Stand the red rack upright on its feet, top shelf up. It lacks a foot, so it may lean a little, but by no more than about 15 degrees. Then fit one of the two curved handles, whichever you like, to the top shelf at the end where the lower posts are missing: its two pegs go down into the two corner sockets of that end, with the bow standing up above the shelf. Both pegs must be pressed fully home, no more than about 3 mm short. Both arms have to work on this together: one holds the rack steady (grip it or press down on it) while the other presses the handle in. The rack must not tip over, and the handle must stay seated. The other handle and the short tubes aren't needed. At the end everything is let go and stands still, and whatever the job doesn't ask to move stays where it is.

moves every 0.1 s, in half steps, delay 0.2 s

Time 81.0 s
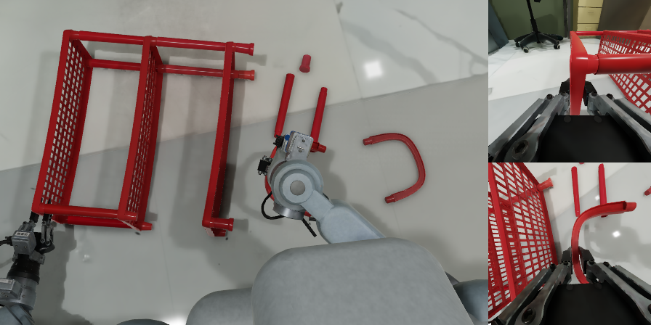C576 R515820330486592536594523477014e591765245 L383828310508526596600499492018e434754198

R452354517514484527490 L519416505499502518490
R448352515514482527490 L526404507499502521490
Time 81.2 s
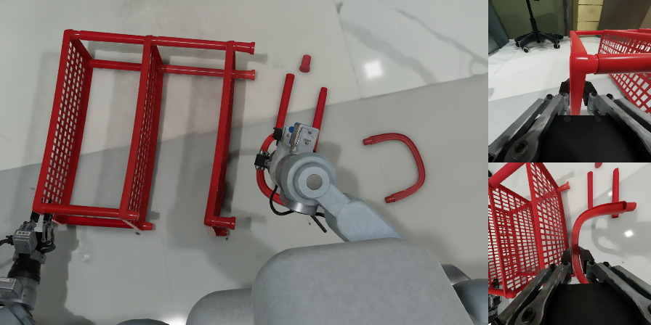C576 R509806331474589537593534483014e594764248 L384825310507527596600501492018e437753194

R454354516515484526490e520482564 L540384509503502526490
R454352519517486525490e525476577 L550372509502504529490
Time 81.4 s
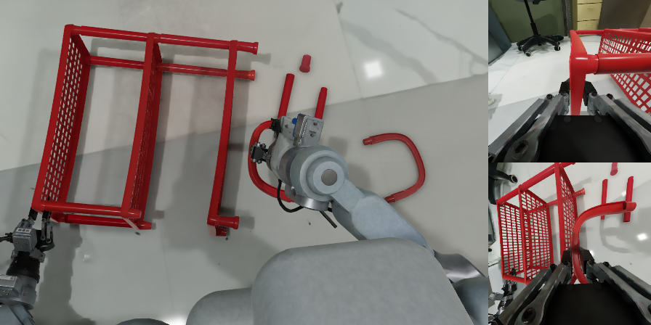C576 R503792332463585538590543491014e597763253 L386818310505529596599507492018e440751188

R453354514519482524490 L560368508505506532490
R449352510517482525490 L564366510507506535490
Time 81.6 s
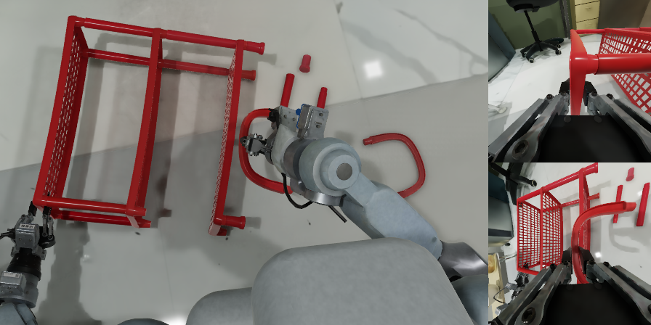C576 R498777333453579539585552497014e598761259 L389807311503530595598516492018e443748180

R451354508517484525490e507470576 L570374508507508535490e522450437
R450352504518484526490e513460587 L573376509507510535490e510444441
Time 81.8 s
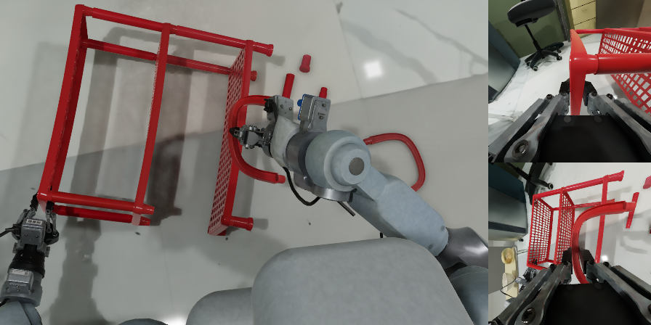C576 R493763334444573540581559506014e599759266 L395795312501529596596528491018e447744174

R451358496519480524490 L582382507509512537490
R444360488516478523490 L588386505510512538490
